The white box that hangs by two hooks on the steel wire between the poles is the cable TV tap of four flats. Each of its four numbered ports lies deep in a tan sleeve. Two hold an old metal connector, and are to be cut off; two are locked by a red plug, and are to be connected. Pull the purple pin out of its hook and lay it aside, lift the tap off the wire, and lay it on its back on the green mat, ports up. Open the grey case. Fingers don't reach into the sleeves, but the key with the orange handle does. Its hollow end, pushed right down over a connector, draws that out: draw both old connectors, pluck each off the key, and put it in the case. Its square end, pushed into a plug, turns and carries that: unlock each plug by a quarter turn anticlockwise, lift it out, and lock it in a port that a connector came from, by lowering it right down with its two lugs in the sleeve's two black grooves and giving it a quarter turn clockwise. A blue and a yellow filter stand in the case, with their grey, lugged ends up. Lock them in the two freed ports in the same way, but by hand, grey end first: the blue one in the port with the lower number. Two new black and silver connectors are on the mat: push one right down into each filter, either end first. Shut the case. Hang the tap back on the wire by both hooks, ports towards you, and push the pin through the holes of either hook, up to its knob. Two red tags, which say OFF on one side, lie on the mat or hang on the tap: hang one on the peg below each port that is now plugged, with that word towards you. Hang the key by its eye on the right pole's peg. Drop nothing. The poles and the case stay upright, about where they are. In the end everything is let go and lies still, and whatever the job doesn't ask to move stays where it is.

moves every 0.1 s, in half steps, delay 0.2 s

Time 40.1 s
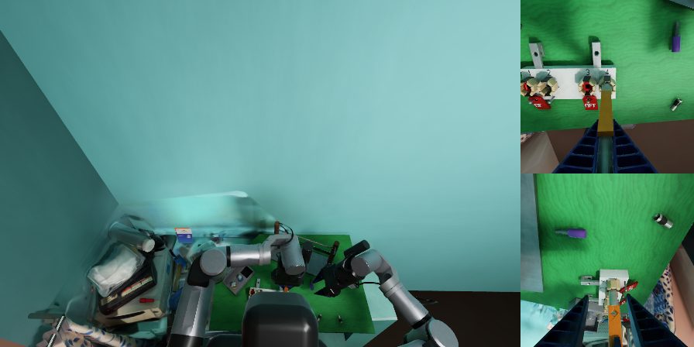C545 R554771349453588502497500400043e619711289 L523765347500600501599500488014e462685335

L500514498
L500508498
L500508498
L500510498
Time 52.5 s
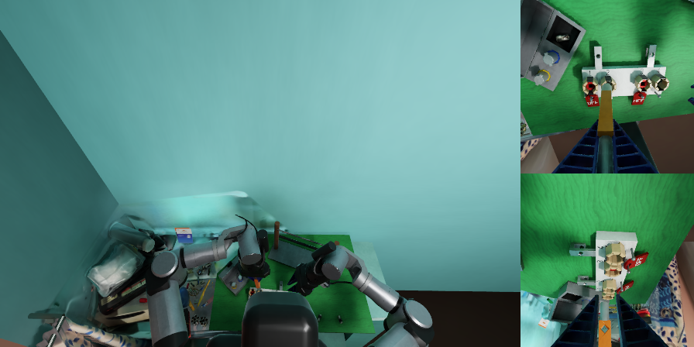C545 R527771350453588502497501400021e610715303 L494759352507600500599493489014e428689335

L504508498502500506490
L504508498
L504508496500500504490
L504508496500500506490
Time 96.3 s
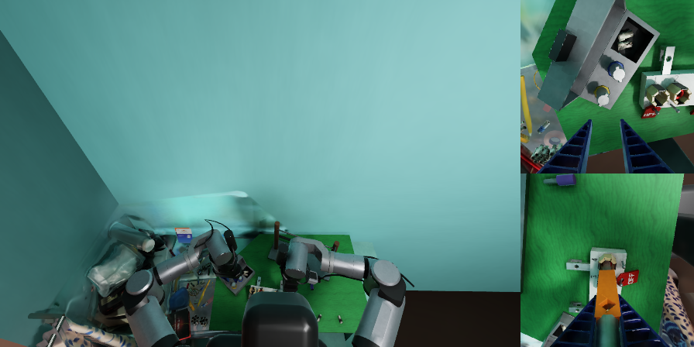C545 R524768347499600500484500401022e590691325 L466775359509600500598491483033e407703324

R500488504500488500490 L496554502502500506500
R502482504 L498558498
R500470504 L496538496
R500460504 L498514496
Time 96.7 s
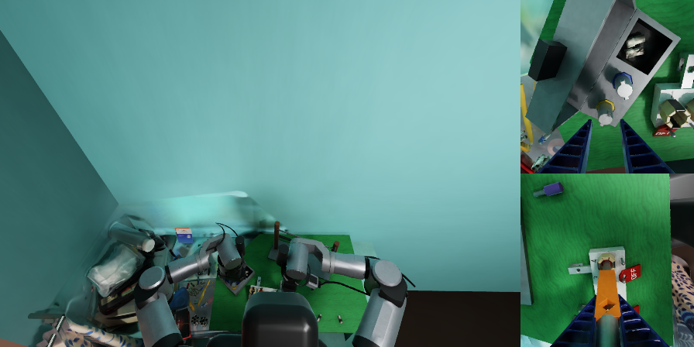C545 R524767347499600500478500403022e590689325 L466786360501600501598500482033e413706327

R510464507502492498490
R520470509502484498490e510496495
R533478512500474498490e517500489
R541486512500466498490
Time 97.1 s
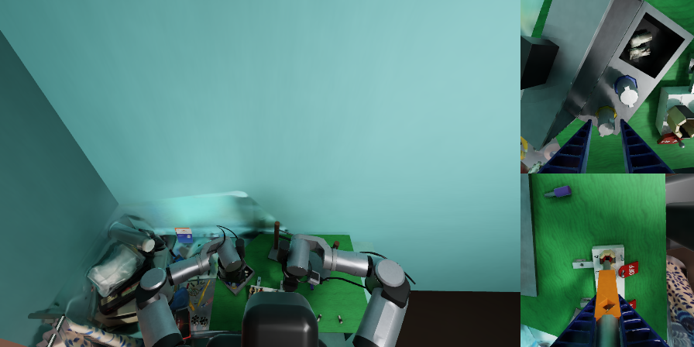C545 R525761347500600501483501402022e591687325 L466788359500600501598500482033e413708327

R547488513502464496490
R545488512502464496490
R545488512502464496490
R545490512502464496490
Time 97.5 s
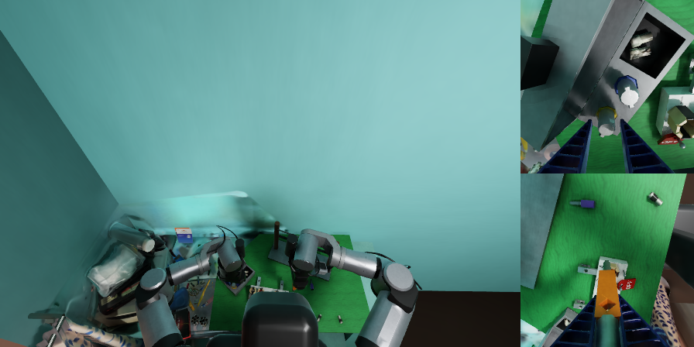C545 R534758350501600502509502400022e595686322 L466788359500600501598500482033e413708327

R545488512502464496490
R546488510502466496490
R545488512502466496490
R545488512502464496490
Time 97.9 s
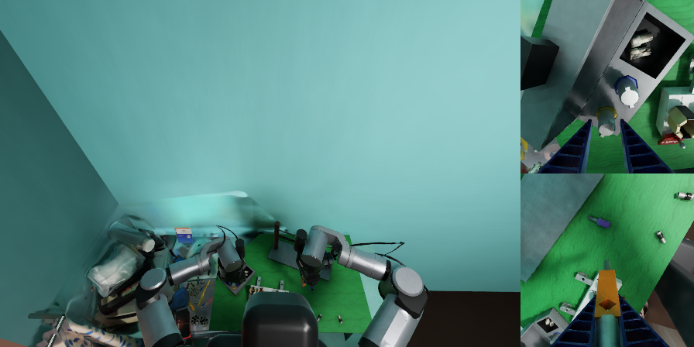C545 R544755353504600505541503409022e600684318 L466788359500600501598500482033e413708327

R545488512502464496490
R546488510500464496490
R546488510500464496490
R545488512502466496490
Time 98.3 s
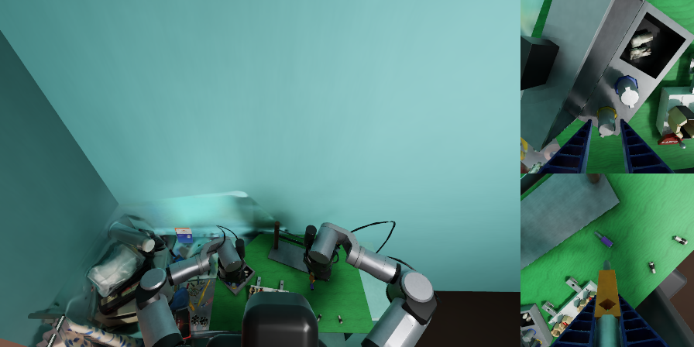C545 R553753355505600508565503424022e604683314 L466788359500600501598500482033e413708327

R545490512502466496490e517482479
R547490513502464496490e515482479
R547488519502466496490
R543488524502470496490
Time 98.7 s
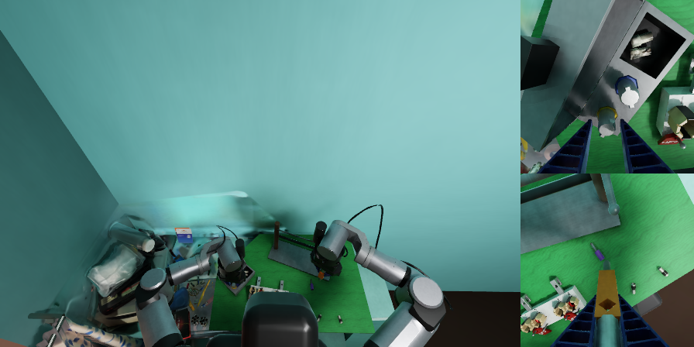C545 R562751357505599510582501443022e607681311 L466788359500600501598500482033e413708327

R525494517502484498490
R517498519
R517498525500498500490
R517498527
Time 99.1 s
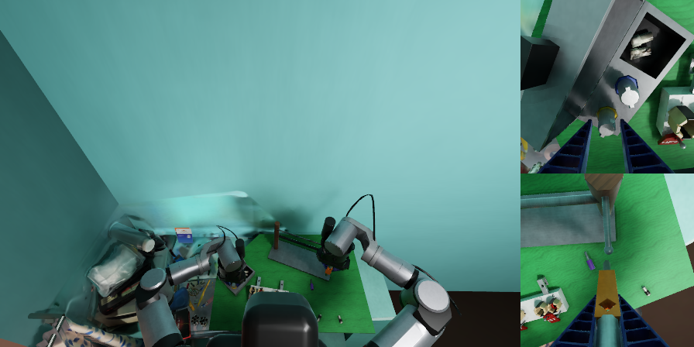C545 R569749361505599512591500458022e609680309 L466788359500600501598500482033e413708327

R513498521500498500490
R509498517
R507498514
R507500512
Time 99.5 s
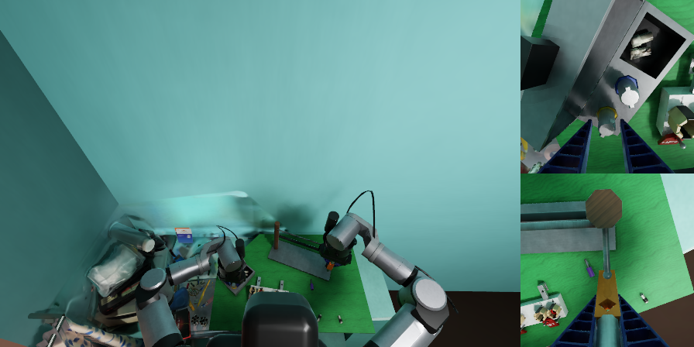C545 R571749365505599513592501460022e608680310 L466788359500600501598500482033e413708327

R507500510e496488502
R507498510500498498490e496486502
R507496510
R505498510
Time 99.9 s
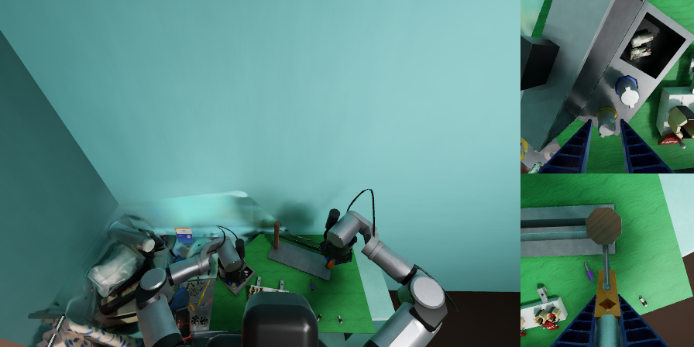C545 R573749367505599512592500461022e607680310 L466788359500600501598500482033e413708327

R502500506
hold
hold
hold
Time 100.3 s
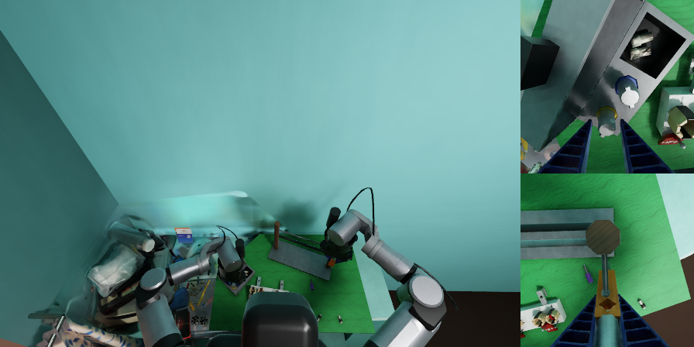C545 R573749368505599512592500461022e606679311 L466788359500600501598500482033e413708327

L500500500500500500468
L500500500500500500468
L500500500500500500482
L500500500500500500484
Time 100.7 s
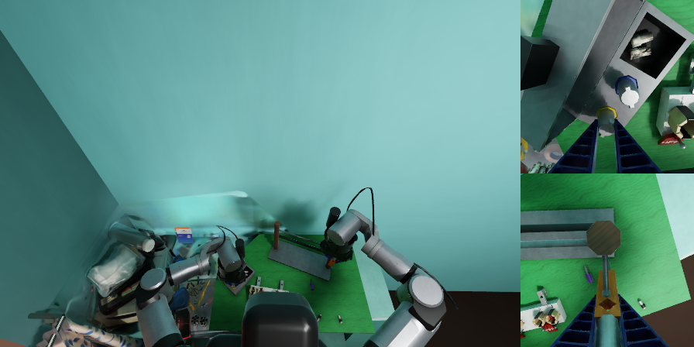C545 R573749369505599513592500461022e606679311 L466788359500600501598500482018e413708327

L500500500500500500484
L500500500500500500484
R504498508 L502490504
R507496516 L502480506
R509496521 L502466504
R509498523 L502460504
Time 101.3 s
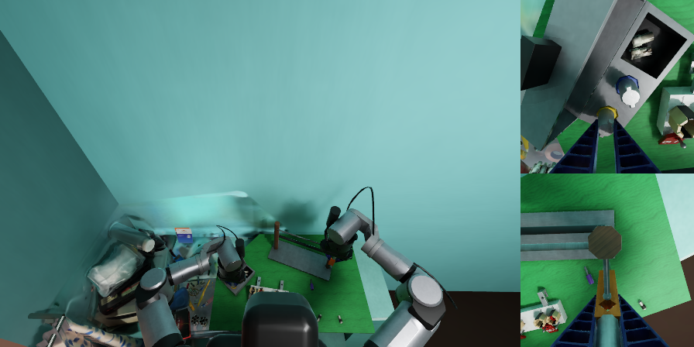C545 R573749370505599513592500461022e606679312 L466787359500600500598500482018e413707327

R511498521 L502454504
R509498519 L504454502
R507498514 L504462502
R506500508 L504468500
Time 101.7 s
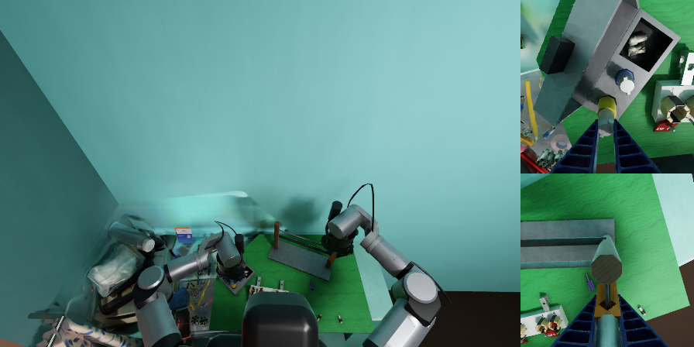C545 R575748375505599513592500461022e604680314 L465778360500600500598500482018e413704328

R506502506 L502472500
R502504504 L504476500e502472504
R502502502 L504480500e502470504
R502502502e498490498 L500484502
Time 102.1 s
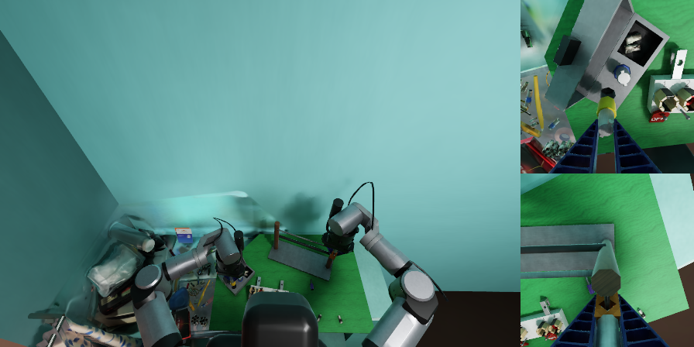C545 R576748376505599513592500461022e603680315 L466773360501600500598500482018e412700328

R502502504e498488498 L502488500
R502500504 L502488500
R502500502 L502486500
R502502502 L502486500
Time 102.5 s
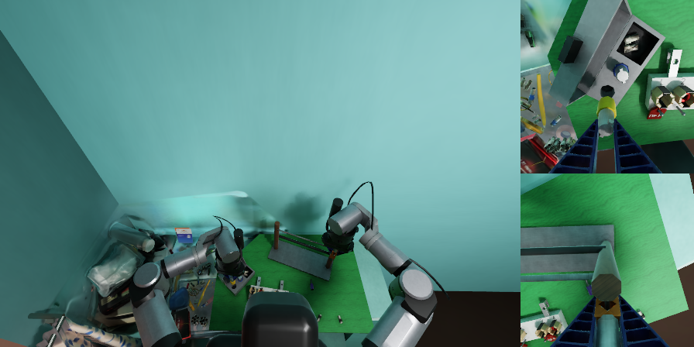C545 R577749377506599512592500461022e602679315 L466771360500600500598500482018e412697328

R500502502 L502488500e502480502
L504492500e502482502
hold
hold
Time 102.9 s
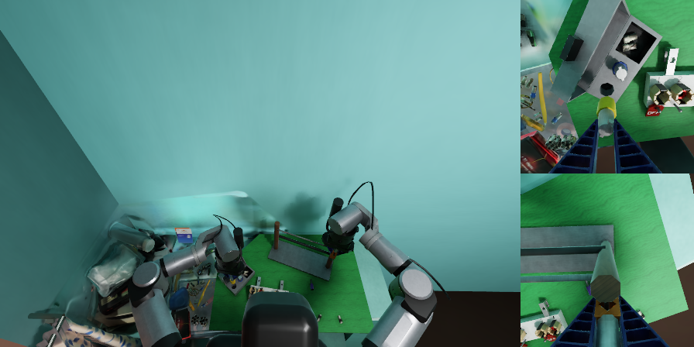C545 R577749377505599512592500461022e602679315 L466769360500600501598500482018e412695328

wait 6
R500498502500500500521 L512496493495494486490
R500498502500500500521 L527492487488490471490
R488498471500500500517 L523492491489490473490
R475500443 L518492493491490477490
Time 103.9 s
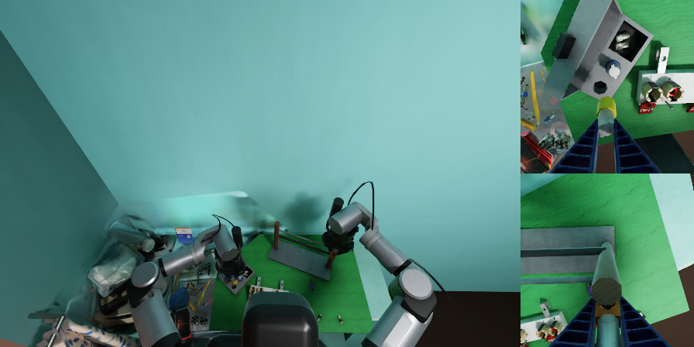C545 R577749378505599513592500461039e603678314 L469768358511599496598489485018e410695327

R468500430 L518492493491492477490
R480502455 L508496498495494488490
R474496471506506508500 L512496495493492482490
R461492472513516515500 L527490487490490471490
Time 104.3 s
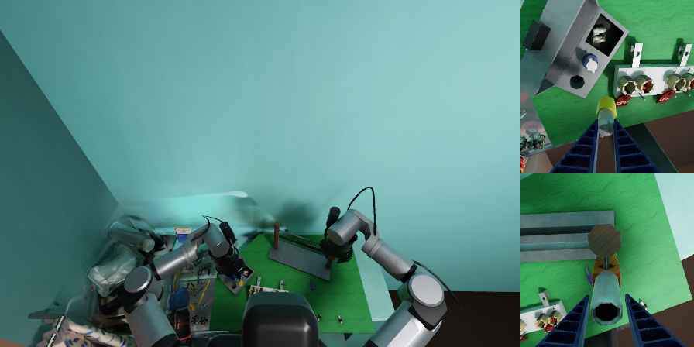C545 R572749368505599513592500461041e607677309 L473767357525597492596475492018e406697324

R455486480515518519500 L525490489488486467490
R454486492517520523500 L529490490488488467490
R456486496517522525500 L525492489488486467490
R456490494515520525500 L527490487488486467490
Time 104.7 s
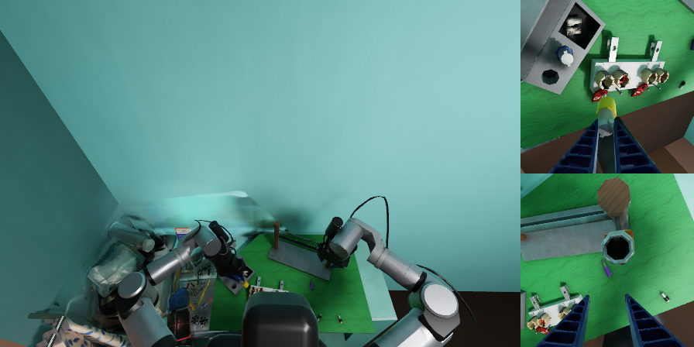C545 R563746365494597526584519449041e612675303 L479764354547587487588453502018e402701320

R454492494512518529500 L525490487488488467490
R454494492510518531500 L529490488488488467490e485544475
R455496486506516532500 L527492489486486467490e487546473
R453498483504514532500 L529490488486488465490
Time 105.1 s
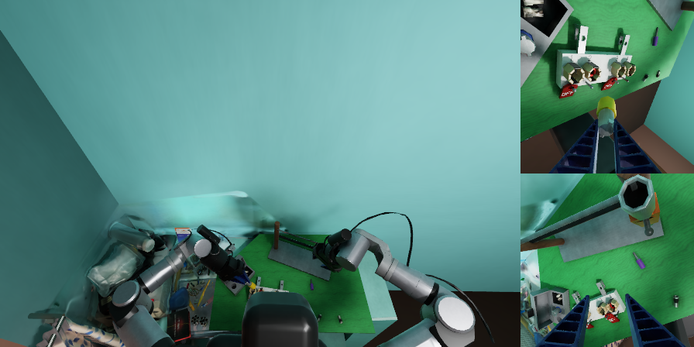C545 R554743365478590538568542440041e616674295 L486762351568572485574434515018e398707315

R455502484500512534500 L527490489488488467490
R455506480500508536500 L527490489488488467490
R461508480498506538500 L527490487486488467490
R461512474496502538500 L527492489486486467490
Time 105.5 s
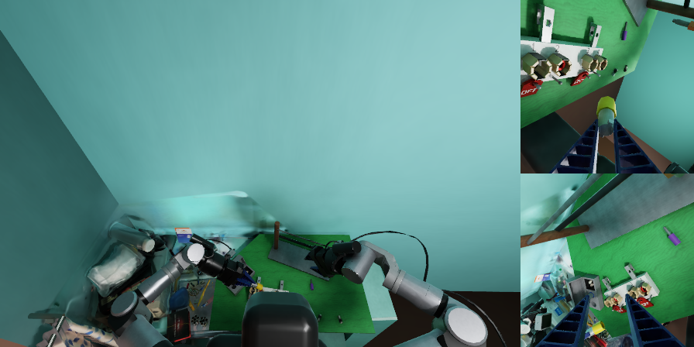C545 R545742364462582543552557437041e619674289 L492759349583554485556421525018e396715310

R465514476494500538500 L527490489486486467490
R465518474492496538500 L527490487486488467490
R471518478492496538500 L527490487488488467490
R473518481494494536500 L527492489488486467490
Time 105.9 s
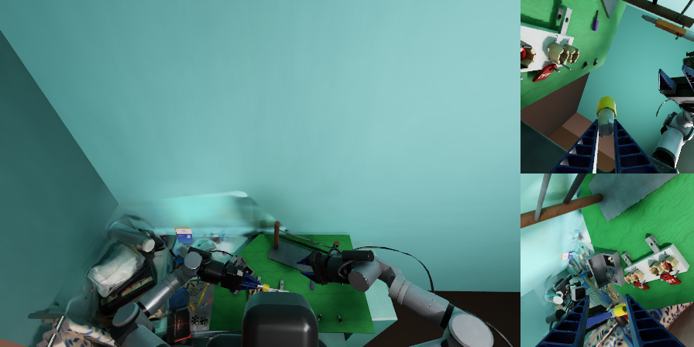C545 R535744359437566541532570436041e621677284 L499756346596527489529413539018e397726303

R473516479492490536500 L527490489486486467490
R473516479492488536500 L525490489486488467490
R475516479492488538500 L512496495493492482490e522540471
R475518477490486536500e500600502 Le509518486
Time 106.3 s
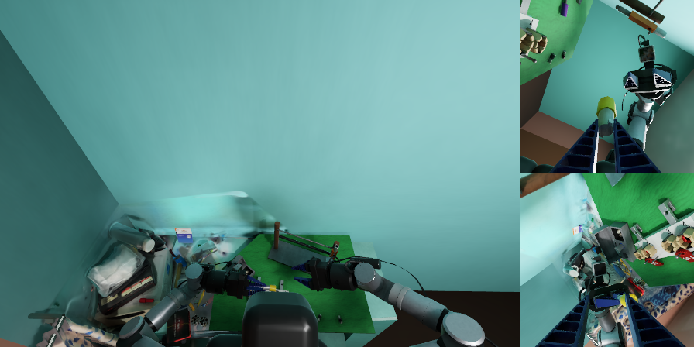C545 R529746355421551534519574435041e622685284 L504754344600505495507412548018e400736297

R477518477492484536500e492610502
R479514479494484536500
R479516479492482534500
R477516477494480534500
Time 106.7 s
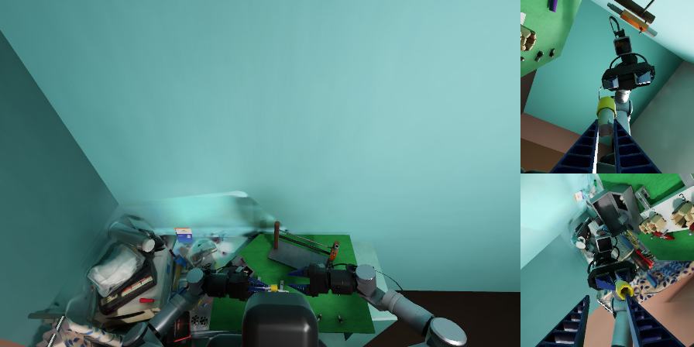C545 R523750349406527520507574433041e620707286 L505753344600500498501413550018e402740294

R475518479494482532500e455600512
R473516481492484530500e449592509
R484506491497492518500
R484502497500496506500
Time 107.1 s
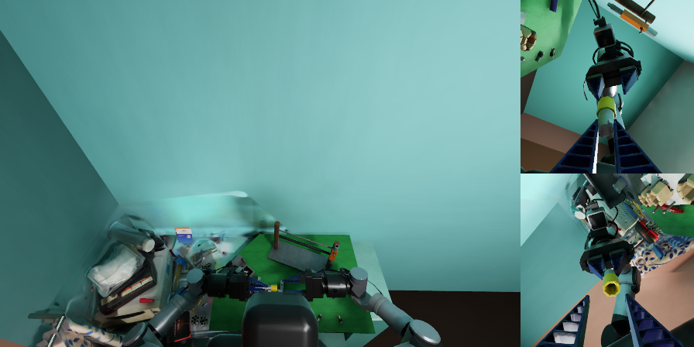C545 R518753345401508507501572431041e614722289 L505754343600500498501413550018e402740294

R478498497
R476498497500496504500
R480498495e484522499
R484500495e486522495
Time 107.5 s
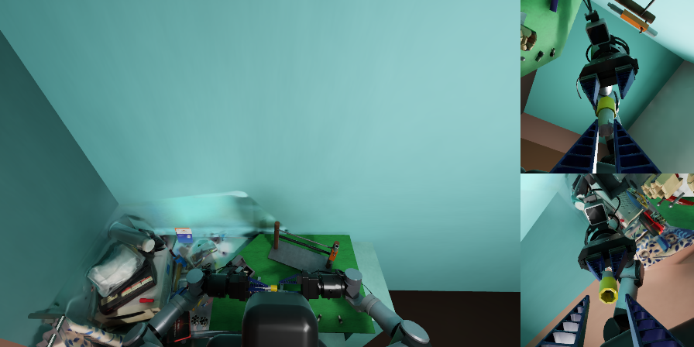C545 R513754344400502504498571430041e610729290 L505754343600500498501413550018e402740293

R490496497
R490496495498498504500
R488496497
R488498497
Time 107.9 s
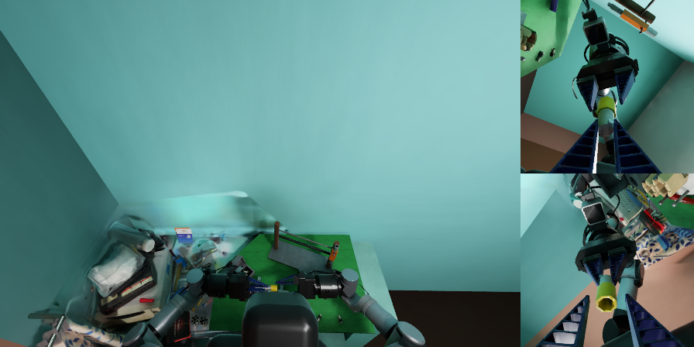C545 R511754344400502504498571430041e608732290 L505754343600500498501413550018e402740293

R490498497
R494498496
R496496496
R496496496
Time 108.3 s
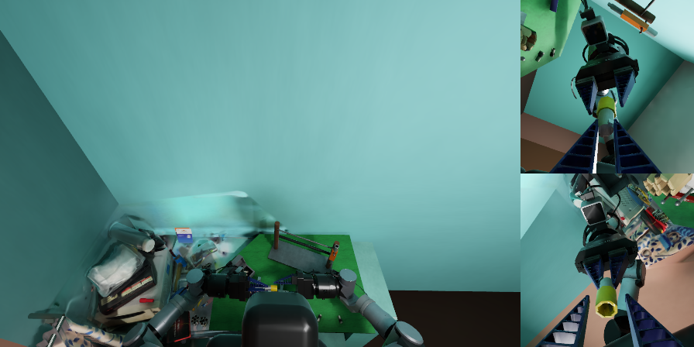C545 R510754344400501504498571429041e607732291 L505754343600500498501413550018e402740293

R496496496
R498498498
hold
hold
hold
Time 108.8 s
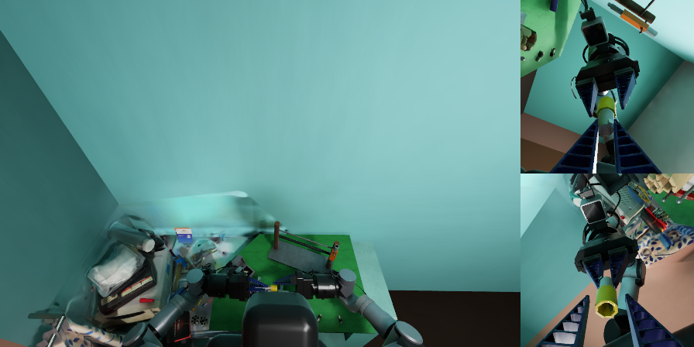C545 R509754344400500503498571429041e607733291 L505754343600500498501413550018e402740293

R500500498500500502460
R498500500500500502460
R500500502500500500473
R502500500500500500479
R500500500500500500479
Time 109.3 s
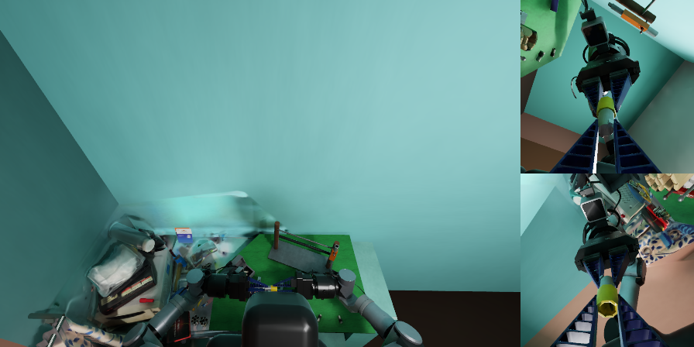C545 R509754344400500503498571429022e607733291 L505754343600500498501413550018e402740293

R500500500500500500479
L500498500500500500516
L500498500500500500516
R502506502499500486490 L470502502500502504512
R504510504497502474490 L438504507502502506500
R500502502501500478490 L441504509502500506500
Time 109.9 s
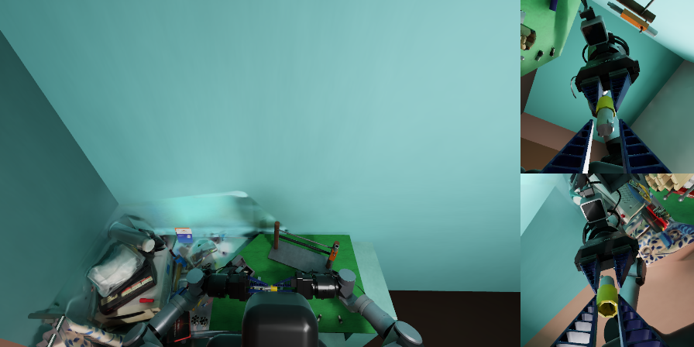C545 R509755344400504503500570428022e608731291 L503753343600501497502413550031e401739293

R498506498499500476490 L463512512503502518500
R500510500498502468490 L471518516506506530500
R502508502498500464490 L477516521510508537500
R500508500498500464490 L483518519510508537500
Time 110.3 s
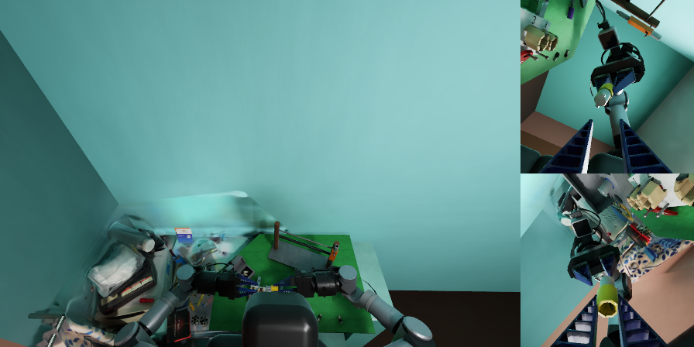C545 R510757345402522505511568427022e612723293 L494755345599511496512413548031e397734294

R500508502500500464490 L485518519510508537500
R500508500498500464490 L483518519510508537500
R500508500498500464490 L483518519510510537500
R500510500498500464490 L483518519510510539500
